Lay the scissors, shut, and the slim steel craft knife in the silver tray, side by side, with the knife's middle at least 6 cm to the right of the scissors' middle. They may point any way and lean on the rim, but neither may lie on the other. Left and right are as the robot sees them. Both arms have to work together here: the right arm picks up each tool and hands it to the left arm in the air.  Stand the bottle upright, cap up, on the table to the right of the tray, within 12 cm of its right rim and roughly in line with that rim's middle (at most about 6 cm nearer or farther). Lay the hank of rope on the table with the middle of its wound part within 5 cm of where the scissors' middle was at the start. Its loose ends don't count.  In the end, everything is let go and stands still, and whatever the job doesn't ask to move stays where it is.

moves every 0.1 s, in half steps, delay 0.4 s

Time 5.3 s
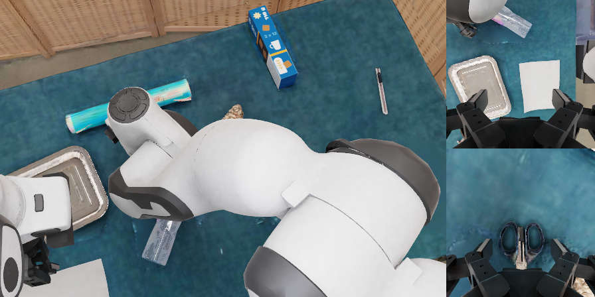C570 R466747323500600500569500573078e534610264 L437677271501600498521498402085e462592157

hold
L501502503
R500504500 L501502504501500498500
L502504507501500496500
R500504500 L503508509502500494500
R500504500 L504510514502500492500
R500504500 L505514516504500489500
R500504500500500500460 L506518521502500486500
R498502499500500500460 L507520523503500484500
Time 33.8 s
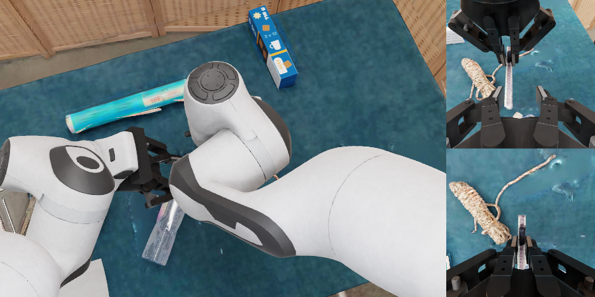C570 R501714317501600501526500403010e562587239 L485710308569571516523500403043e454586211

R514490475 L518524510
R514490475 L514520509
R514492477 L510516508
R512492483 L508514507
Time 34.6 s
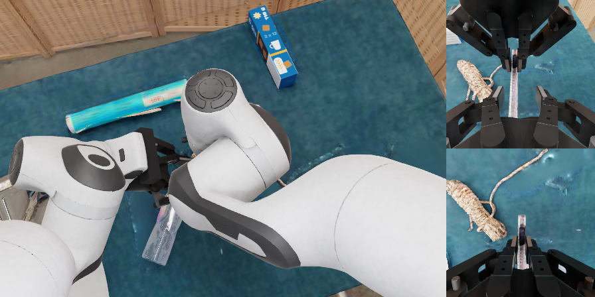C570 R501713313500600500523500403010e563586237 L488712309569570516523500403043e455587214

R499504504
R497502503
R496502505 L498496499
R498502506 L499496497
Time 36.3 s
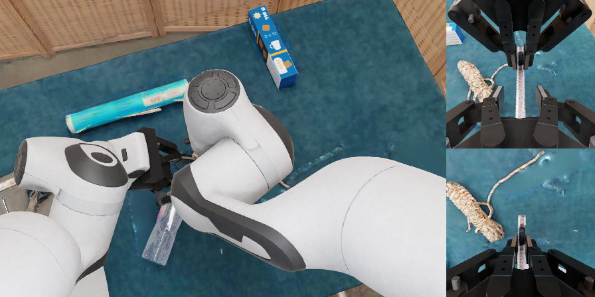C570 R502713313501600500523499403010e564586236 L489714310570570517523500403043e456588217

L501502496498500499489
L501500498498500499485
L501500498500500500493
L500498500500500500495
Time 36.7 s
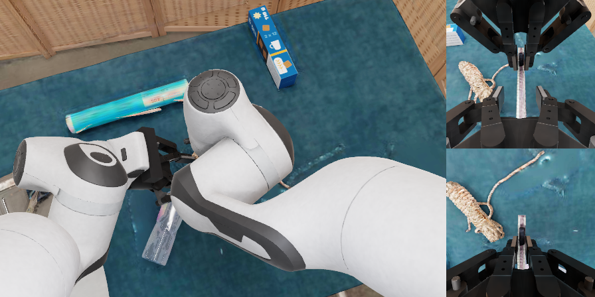C570 R502713313501600500523499403010e564586236 L489714310570569517523500403041e456587217

hold
hold
hold
hold
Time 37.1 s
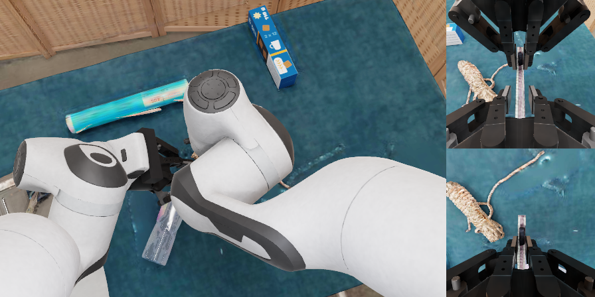C570 R502713313501600500523499403010e564586236 L489714310570570517523500403025e456587217

hold
L500502500500500500475
L500502500500500500475
L500502500500500500479
L500500500500500500487
L500502500500500500489
L500502500500500500489
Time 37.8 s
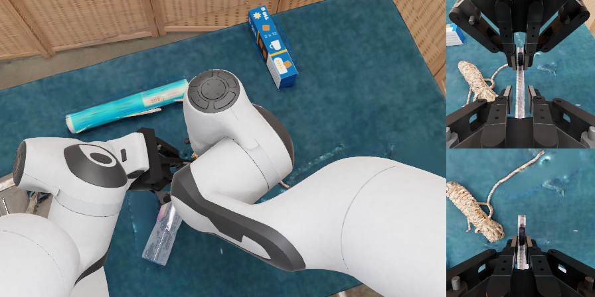C570 R502713313501600500523499403010e564586236 L489714310570569517523500403017e456587216

R500498500500498500526 L500500500500500500489
R500498500500498500526
R500498500500500500524
R500498500500500500515
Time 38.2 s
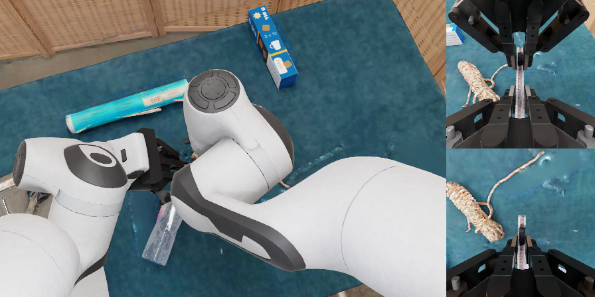C570 R502713313501600500523499403010e564586236 L489714310570569517523500403011e456587216

R500488500500500500506 L482500496
R500480500 L463500492
R503466503 L440502489500492500490
R507454504 L425504486500486500490
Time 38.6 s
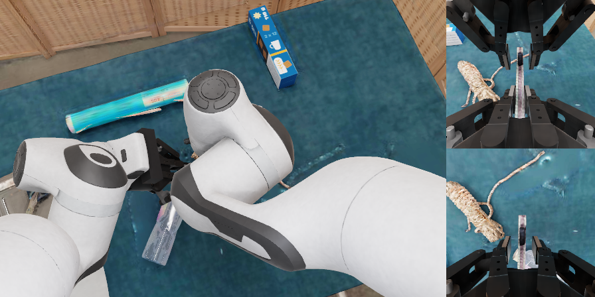C570 R502713313501600500524499403033e565586236 L489714310570569517523500403011e455587216

R516462516500494500500 L415504483500474500490
R522476524502488501500 L411506483499464502490
R527496534500482500508 L409508487501454503490
R531512540500480500508 L411508488501450503490
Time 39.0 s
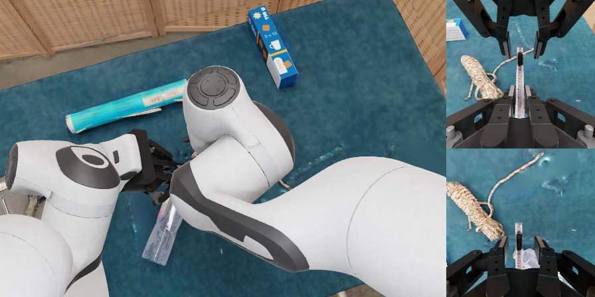C570 R502710313501600499524499403036e566585235 L482715310569570519528499404011e454587216

R532520542501480498509 L411510488501448503490
R529526547501478498500 L411510490501448504490
R526528550500478500506 L408510491501448504490
R522530554500478500500 L406510490501448504490
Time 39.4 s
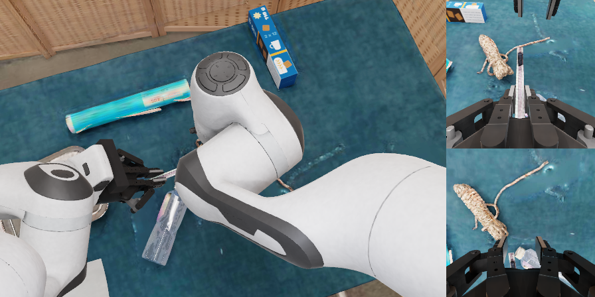C570 R505706316500600500530500405042e568585234 L470717308564570530544498410011e452586213

R520532555502478501506 L406510490501448504490
R517532556501480503500 L404510490501450504490
R515534556501480503507 L404510492501450504490
R515534556501480504500 L404510492501450504490
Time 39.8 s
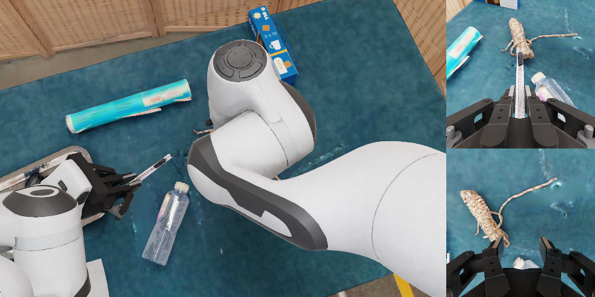C570 R511708321501600499541499409050e568585236 L457719307553572545567497426011e451586210

R515534557501480504507 L404510492500448506490
R515534557503480505500 L404514492498448506490
R515534557503480503506 L408520493498448506490
R515534557503480503500 L411528494498450506490
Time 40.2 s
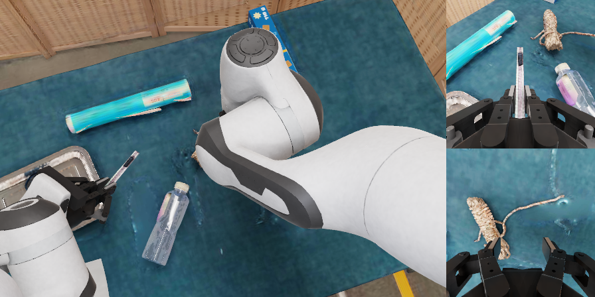C570 R516710327502600499551498414058e565586240 L443721305538573557584498447011e450585209

R515536557503480503507 L418540498496458505490
R515538557503480505500 L425552503496464505490
R515540557503480505500 L430570507496478505490
R515542556503480503500 L438580509496488507490
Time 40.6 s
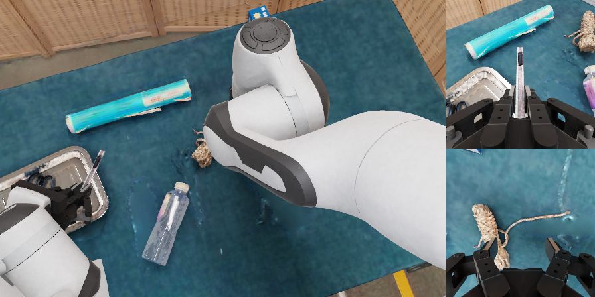C570 R520713333502600498561497421066e563588243 L431722303521573565596498472011e449586209

R508536545503486503500 L452570512496496505490
R505536542503488503500 L461568515
R501534540503488503500 L469562517
R502532539503488503500 L473556518
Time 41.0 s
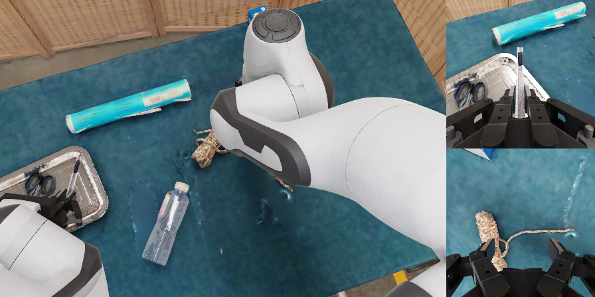C570 R525716339502600498570498428071e560590247 L422728301509573567599498489011e448587214

R498528533503492503500 L477544518
R498528531503494503500 L480536517
R496528530503494505500 L482528517
R496528530503494505500 L482524515
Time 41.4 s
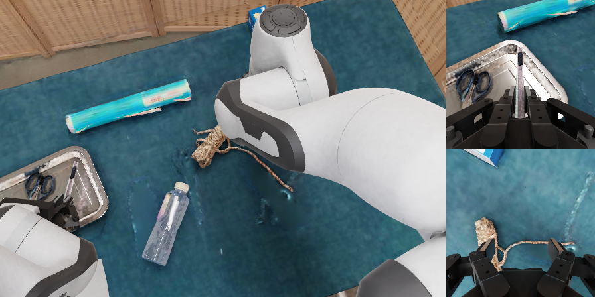C570 R528719343502600498575497434071e558591251 L418736301508575566600498490011e446590222

R496530530504494506500 L482522515
R494528525505496504500 L483518513
R494528525505496504500 L485520514
R493526523503496503500 L485520514
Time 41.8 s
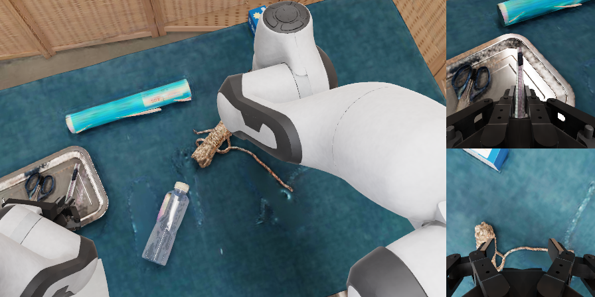C570 R529721346502600498578497438071e557593253 L418740301508575565599498490011e446592227

R493524523503496505500 L485520514
R491522522 L485516514
R488520517 L483514513
R487518515 L482512515
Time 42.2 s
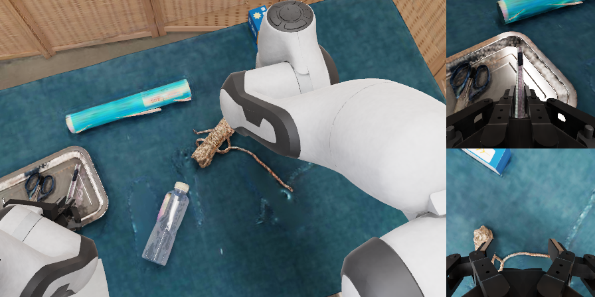C570 R531723348502600498580497441071e556594255 L418741301508575565600498490011e446593228

R485516514 L482512515
R485516514 L486512512
R490514511 L491510508
R495512509 L497506503
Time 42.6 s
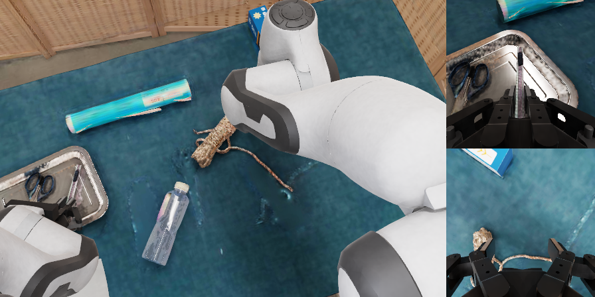C570 R531724349502600498582497442071e556594256 L418742301508575566599498490011e446593229

R498506506
hold
L504496499
R500496500 L504496499
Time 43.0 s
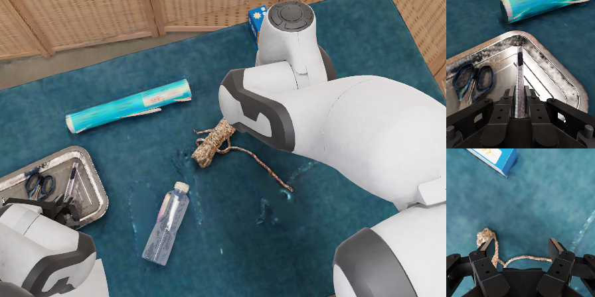C570 R530725350501600499581499442071e555595257 L416744303507574566600500490011e445594231

R501496498 L504496499
R501498496 L504496499
R501498496 L504496499
R499498496 L504496499
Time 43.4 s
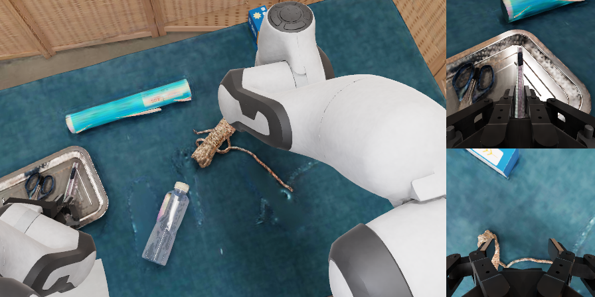C570 R530726351500600499581499442071e555596258 L415744303506575566600500490011e445595232

R501498496 L503496499
R501498496 L501496498
R501498496 L501496498
R501498496 L501496498
R501498496 L501496498500498500517
R501498496 L501494498500498500517
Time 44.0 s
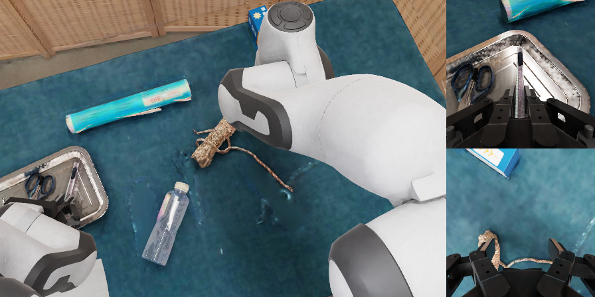C570 R530726351500600499581499442071e555596258 L416744303507575566599500490011e445595232

R501498496 L501496498500500500516
R501498496 L501496496500500500509
R501498496 L502480494496500501500
R501498496 L502462494493502502500
R501498496 L508428496484502503505
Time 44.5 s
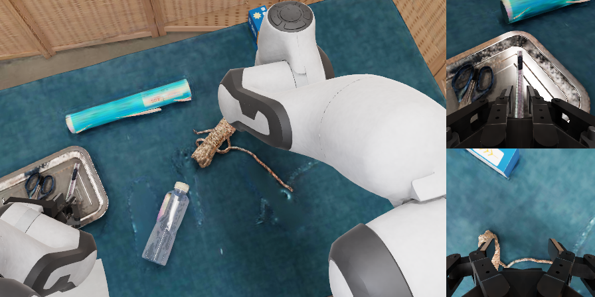C570 R530726351500600499581499442071e555596258 L416744303506574567600500490023e445595232

R501500496 L516400497478504503505
L532400500473504504507
L544412502471504505500
L556442495467504506510
